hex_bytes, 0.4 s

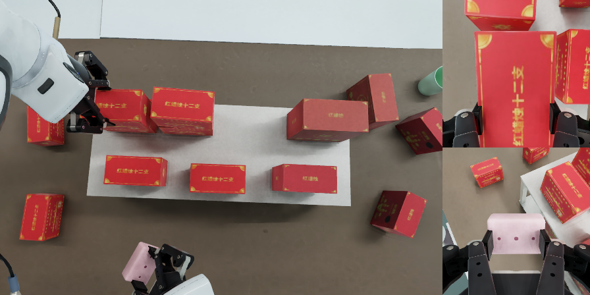R -119 526 -139, -54 78 30, 49 0 87, 54. L -200 541 150, 21 98 -5, -2 -5 -100, 58. Camera 876, 3 99 14, 100 -3 0

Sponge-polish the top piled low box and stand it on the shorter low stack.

8127FD7F7800800800D5D8048017FB7EE7F7805CD3
